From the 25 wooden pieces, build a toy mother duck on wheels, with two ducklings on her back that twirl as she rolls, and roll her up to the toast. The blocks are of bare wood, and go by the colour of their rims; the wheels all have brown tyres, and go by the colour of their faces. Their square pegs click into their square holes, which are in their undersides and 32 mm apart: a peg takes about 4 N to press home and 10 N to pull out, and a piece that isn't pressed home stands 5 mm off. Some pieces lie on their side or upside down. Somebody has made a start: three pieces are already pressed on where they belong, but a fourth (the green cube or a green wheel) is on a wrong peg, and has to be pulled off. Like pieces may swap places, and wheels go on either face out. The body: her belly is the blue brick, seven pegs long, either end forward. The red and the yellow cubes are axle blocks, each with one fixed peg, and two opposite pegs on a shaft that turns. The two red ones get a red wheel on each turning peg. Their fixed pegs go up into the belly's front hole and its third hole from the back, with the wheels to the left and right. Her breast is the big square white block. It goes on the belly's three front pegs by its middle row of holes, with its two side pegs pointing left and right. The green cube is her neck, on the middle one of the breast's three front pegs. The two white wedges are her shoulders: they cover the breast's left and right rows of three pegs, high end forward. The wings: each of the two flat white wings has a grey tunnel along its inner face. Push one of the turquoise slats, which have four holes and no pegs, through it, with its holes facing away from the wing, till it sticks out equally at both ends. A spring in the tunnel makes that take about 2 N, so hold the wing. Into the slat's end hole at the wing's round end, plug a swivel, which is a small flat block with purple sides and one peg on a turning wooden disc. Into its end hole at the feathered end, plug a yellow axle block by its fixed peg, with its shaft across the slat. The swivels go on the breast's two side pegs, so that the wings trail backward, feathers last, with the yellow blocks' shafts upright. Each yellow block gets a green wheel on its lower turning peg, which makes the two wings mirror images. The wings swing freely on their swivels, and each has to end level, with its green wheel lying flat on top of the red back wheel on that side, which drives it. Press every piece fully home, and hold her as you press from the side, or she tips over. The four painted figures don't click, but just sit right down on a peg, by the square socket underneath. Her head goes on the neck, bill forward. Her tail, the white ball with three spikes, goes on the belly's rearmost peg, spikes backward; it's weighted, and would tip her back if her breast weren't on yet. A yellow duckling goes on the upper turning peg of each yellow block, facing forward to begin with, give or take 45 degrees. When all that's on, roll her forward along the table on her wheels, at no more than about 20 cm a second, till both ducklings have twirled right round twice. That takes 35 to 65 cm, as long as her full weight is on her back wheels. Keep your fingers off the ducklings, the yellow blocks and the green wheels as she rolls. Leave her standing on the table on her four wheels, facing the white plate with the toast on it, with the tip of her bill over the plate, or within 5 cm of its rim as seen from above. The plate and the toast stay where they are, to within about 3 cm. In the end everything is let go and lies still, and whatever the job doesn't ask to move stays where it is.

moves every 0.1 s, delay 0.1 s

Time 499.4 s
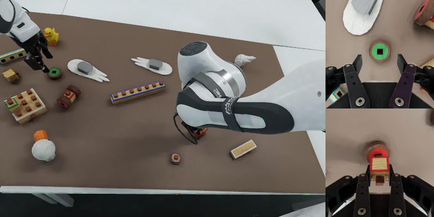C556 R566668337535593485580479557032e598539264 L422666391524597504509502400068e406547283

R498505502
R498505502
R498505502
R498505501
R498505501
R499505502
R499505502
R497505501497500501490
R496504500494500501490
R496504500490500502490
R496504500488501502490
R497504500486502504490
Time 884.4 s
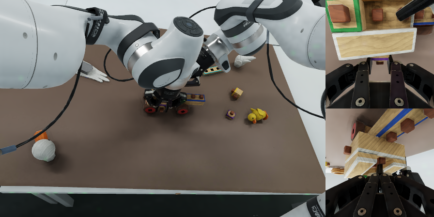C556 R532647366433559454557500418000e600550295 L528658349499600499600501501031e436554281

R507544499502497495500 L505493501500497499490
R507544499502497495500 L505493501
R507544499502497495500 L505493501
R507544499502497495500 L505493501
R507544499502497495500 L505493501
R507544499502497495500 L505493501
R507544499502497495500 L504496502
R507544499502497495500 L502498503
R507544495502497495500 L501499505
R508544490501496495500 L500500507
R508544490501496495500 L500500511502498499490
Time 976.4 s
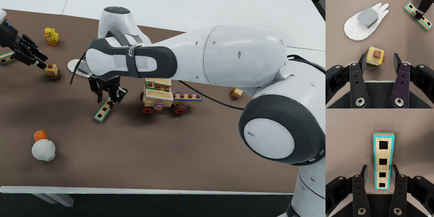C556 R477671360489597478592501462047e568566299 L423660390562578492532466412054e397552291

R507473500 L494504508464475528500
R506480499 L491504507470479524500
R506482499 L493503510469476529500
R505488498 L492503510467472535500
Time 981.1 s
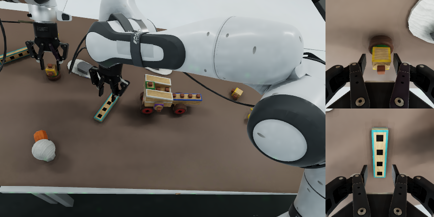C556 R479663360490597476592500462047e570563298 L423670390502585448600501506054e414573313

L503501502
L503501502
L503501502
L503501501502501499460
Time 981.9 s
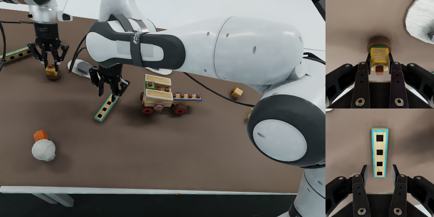C556 R479663360490597476592500462047e570563298 L424670390503586449600500506032e414571312

L499500501500501500468
L499500501500501500468
hold
hold
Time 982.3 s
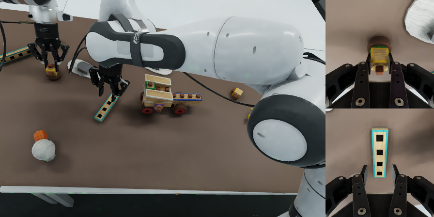C556 R479663360490597476592500462047e570563298 L424670390503586449600500505032e414571312

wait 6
R505492500 L500496501
R510483501 L500492501
R522461502501500500500 L508481498500504495490
R533441501502500499500 L516471494499507490490
R544423498 L534461487499515477490
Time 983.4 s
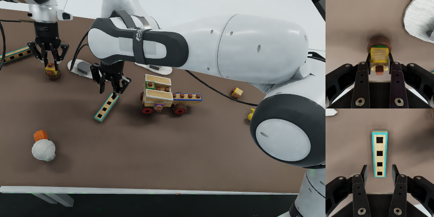C556 R481658362489597478592501460047e573560296 L425668390503586450600498501032e413570311

R551414495502498498500 L549455481498522465490
R559421494502498498500 L558462478500527453490
R564431494502498498500 L559470477502530446490
R575455496503498498500 L555482478506532441490
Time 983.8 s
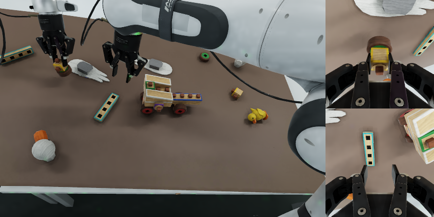C556 R495633364491598481592501460047e581551288 L440657386519583448588462472032e411567309

R584473498503498497500 L552490477509532438490
R593489498504498497500 L550493478515530436490
R598496497504498497500 L550494481519527436490
R599502498505498497500 L551494482524523437490
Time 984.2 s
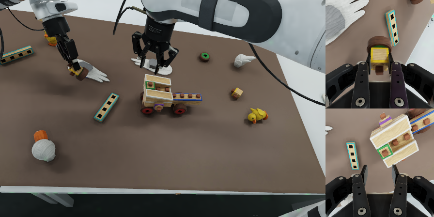C556 R519627366493599484592500460047e591544279 L454656380548568445534428440032e405566308

R598505499506499498500 L552493483528520437490
R593512499506498498500 L558499482531516440490
R590517500505498497500 L561504481532512442490
R572516499505498497500 L559510482527507452490
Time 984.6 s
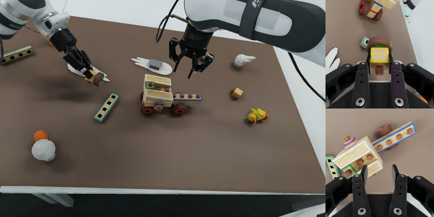C556 R546631368493599487591501460047e599540270 L470656374571548448475448418032e401566308

R557513499504498497500 L555513485523504460490
R535505498504497497500 L539511493514500472490
R521499498503497497500 L525508501508497481490
R512494499503497497500 L512507507503496488490
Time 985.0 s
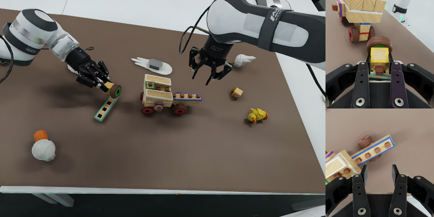C556 R558636368493599489591501459047e602539266 L483663368579535450456476414032e400568310

R510493500503497497500 L506508510501495492490
R510493501503497497500 L505507511499494493490
R510493501503497497500 L505507510499494494490
R508494500502497498500 L506503510498495494490
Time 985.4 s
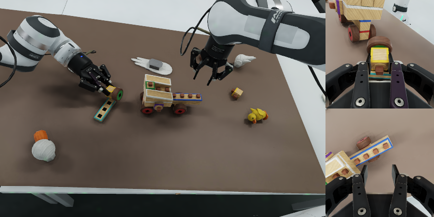C556 R559635368495599490592501460047e602539265 L483666368580534450455479413032e400570311

R505496499 L506499510498495494490
R503498499 L506496510498495495490
R502500499 L506494511498495495490
L506494511499495495490
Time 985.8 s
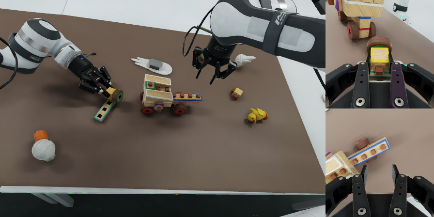C556 R560634368496600491592500462047e602539264 L483668367580534450455479413032e400571312

L506494511499495495490
L504495510499495496490
L503497507499497497490
L501499504
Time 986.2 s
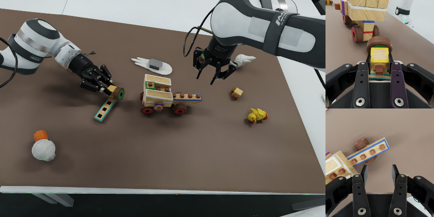C556 R560634368496600491592500462047e602539264 L484666370583531453458479412032e399571312

L501500502
hold
hold
hold
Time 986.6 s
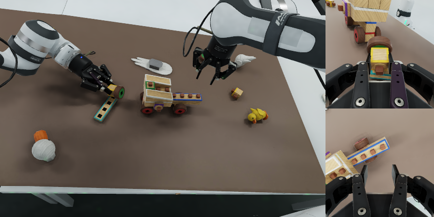C556 R560634367496600491592500462047e603539264 L484666370584529454458480411032e399572313

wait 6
L500502499
L500505499
L500507499
L500509499
L500511499
L500512500
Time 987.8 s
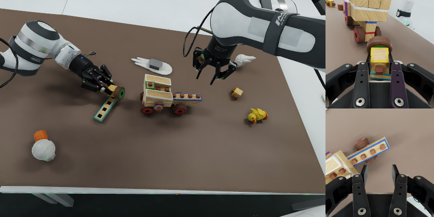C556 R560634367496600491592500462047e603539264 L484667370584529454458479412032e399572313

L500510500
L500507501
L500506501
L500506500
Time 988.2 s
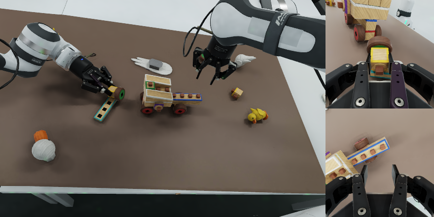C556 R560634368496600491592500462047e602539264 L485668370584529454458479412032e398573314

L500506500
L500506500
L500506500
L500506500
L500506500
L500506500
L500506500
L500506500
L498505503503501502490
L497505505506501504490
L496505506508501505490
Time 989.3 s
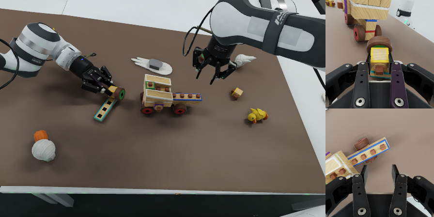C556 R560634368496600491592500462047e602539264 L485668370584529454458481411032e399573314

L495505505510501506490
L495505500512501507490
L495505497513501508490
L495504491513501509490
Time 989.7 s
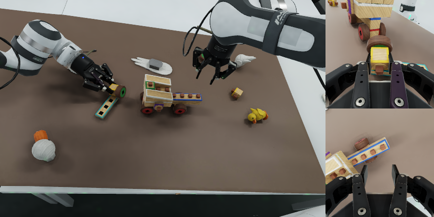C556 R560634368496600491592500462047e602539264 L486669373584535457459488410032e400571313

L494504488513501509490
L493504486513500509490
L492504486513500509490
L492504486509500508490
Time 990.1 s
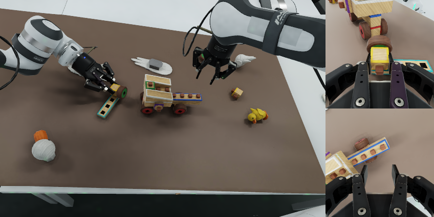C556 R560634368496600491592500462047e602539264 L486670373581544462459497409032e402567309

L492503487505500506490
L492502487502500504490
L491502487501501503490
L491502487
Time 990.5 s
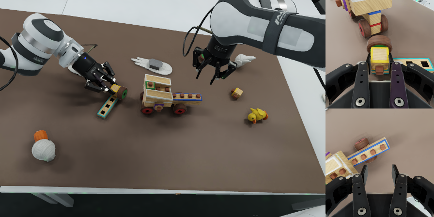C556 R560634368496600491592500462047e602539264 L487670373580548464459500409032e403564307

L491502487
L492502488
L492502488
L493501490
